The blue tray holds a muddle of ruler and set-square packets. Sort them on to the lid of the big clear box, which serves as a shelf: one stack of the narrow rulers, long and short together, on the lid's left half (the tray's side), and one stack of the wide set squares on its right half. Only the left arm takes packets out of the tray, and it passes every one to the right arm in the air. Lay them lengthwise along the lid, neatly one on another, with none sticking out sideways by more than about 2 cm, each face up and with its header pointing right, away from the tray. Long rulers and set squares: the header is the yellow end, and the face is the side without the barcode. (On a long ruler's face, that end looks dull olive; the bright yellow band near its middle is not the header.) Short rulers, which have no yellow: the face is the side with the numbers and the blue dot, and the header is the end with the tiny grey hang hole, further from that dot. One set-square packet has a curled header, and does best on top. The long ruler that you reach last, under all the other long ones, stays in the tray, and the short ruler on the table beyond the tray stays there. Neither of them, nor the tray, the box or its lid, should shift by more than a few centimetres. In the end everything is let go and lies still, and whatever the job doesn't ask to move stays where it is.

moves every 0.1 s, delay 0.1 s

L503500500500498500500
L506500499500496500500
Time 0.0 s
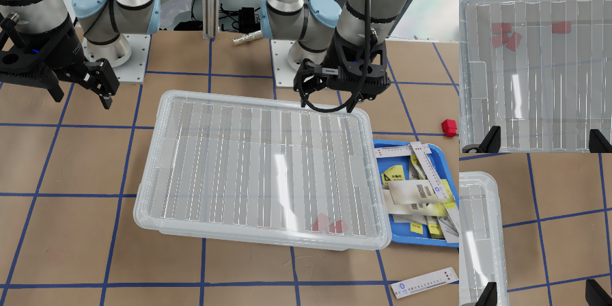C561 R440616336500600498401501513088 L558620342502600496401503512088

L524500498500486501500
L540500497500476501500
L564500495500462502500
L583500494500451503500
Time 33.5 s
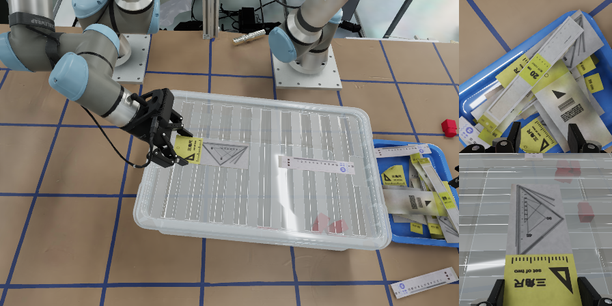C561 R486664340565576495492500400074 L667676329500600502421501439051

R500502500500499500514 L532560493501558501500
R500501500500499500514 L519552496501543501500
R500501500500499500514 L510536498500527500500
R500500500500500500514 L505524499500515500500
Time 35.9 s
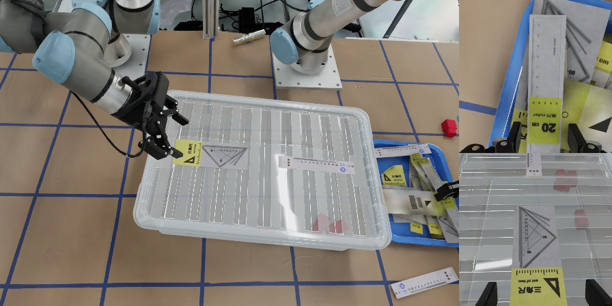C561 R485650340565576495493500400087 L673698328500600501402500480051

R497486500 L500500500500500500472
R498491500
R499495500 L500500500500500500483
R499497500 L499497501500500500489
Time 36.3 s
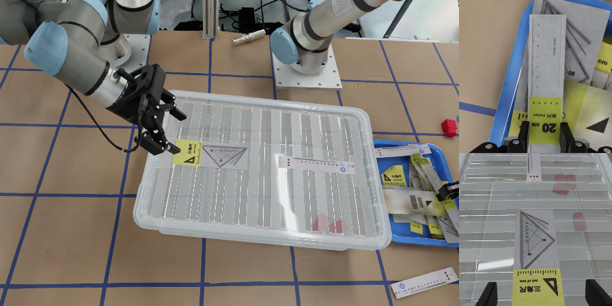C561 R484647340565576495493500400087 L673698327500600501402500480034

R500498500 L499497501500500500489
L499497501500500500489
L499497501
L500498500
L500498500
L500498500
L500498500
R500495500 L500494500
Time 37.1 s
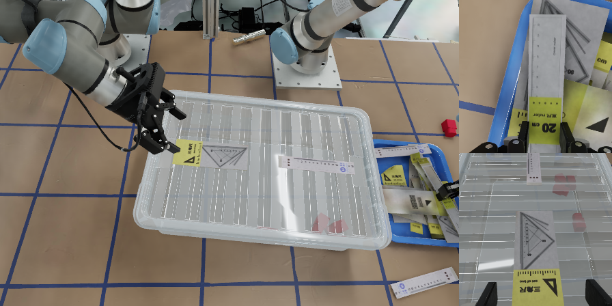C561 R484647340565576495493500400087 L673698328500600501402500480034

R500489500 L501490500
R503473500500499499472 L501471500
R507459501500498499472 L501453499
R525447503500495496472 L500431499500498500490
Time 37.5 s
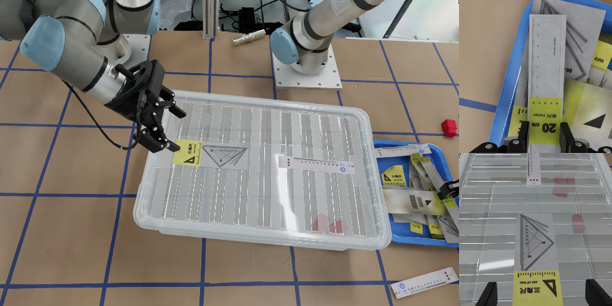C561 R484643340565576495493500400087 L673694328500600501402500480034

R543439505500491493490 L500415499500496500490
R567439507500491493481 L489404502500481500490
R586440508500492493495 L479398505500467500490
R600456509501495496500 L455395511500450500490
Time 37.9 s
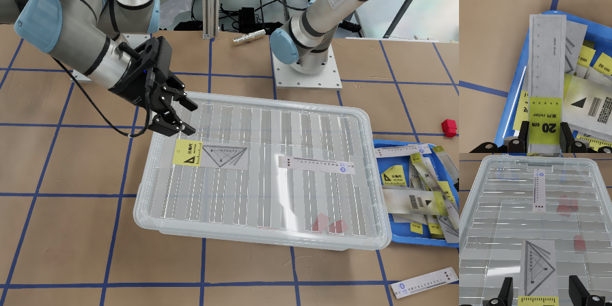C561 R498626341569572500500499400059 L671670328500600501406500467034

R609470510501497497500 L434394517500438499490
R613483510 L415398522500429499490
R615492510 L403402525501424499490
R616497510 L395422528501423499490
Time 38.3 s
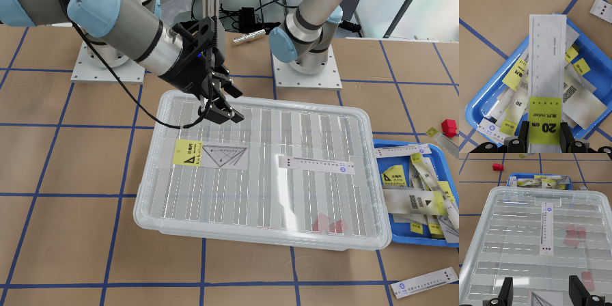C561 R521621343571571501502500400059 L656648332500600501431501428034

R617500511 L390441529501423500490
R610501510 L386462531501434500490
R603502510 L383478531500445500490
R581502508 L384489531500462500490
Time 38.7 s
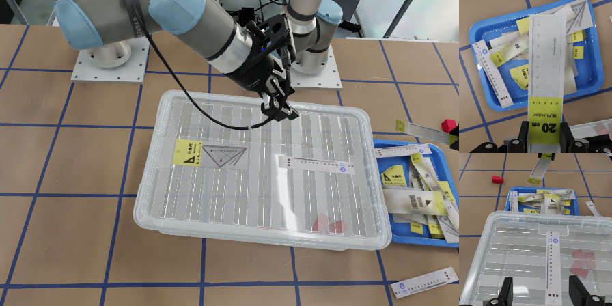C561 R548620345571571502502500400059 L630634338499600502482501402034

R561502506 L388495530500477500490
R539503504 L406499526500488500490
R523503502 L423500521500494500490
R513503501 L448501515
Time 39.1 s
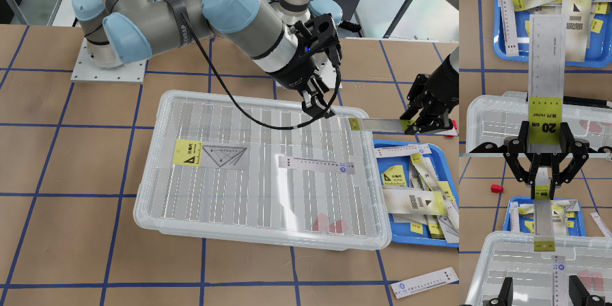C561 R562620346571570502502500400059 L605633345499600501501501400034

R507503501 L467501509
R504502500 L482501505
R502502500 L490501502
L495501501
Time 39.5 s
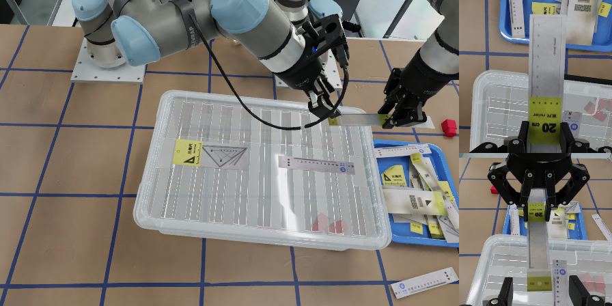C561 R564620347571570502502500400059 L597633347499600501502501400034

L497501500
hold
hold
hold
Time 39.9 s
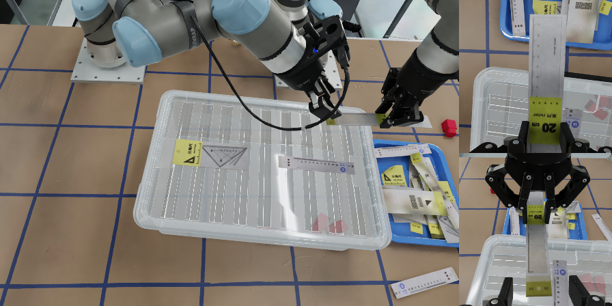C561 R564621346571571502502500400059 L596633347499600501502501400034

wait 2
R502501500
R505503501
R514509501
R522515501
R528521501
R532525501
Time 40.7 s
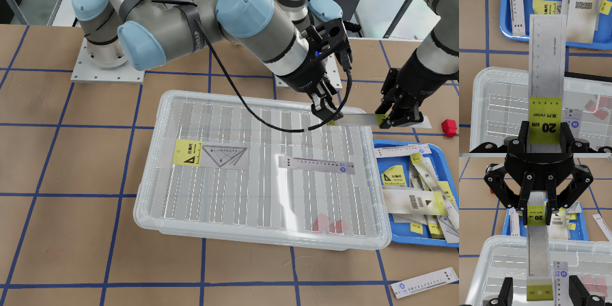C561 R568624347571571502502500400059 L597633347499600501502501400034

R533527501
R533529501
R527524501
R522520501
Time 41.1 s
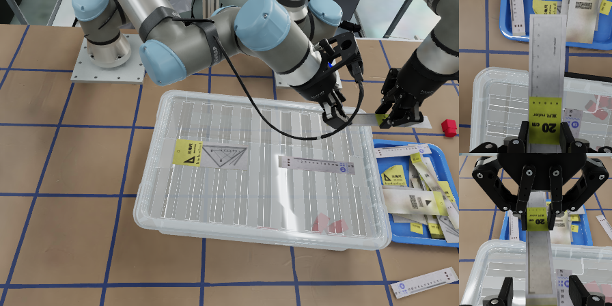C561 R575630347571571502502500400059 L597633347499600501502501400034

R515513501
R510508501
R506505500499500499463
R504503500499500499463
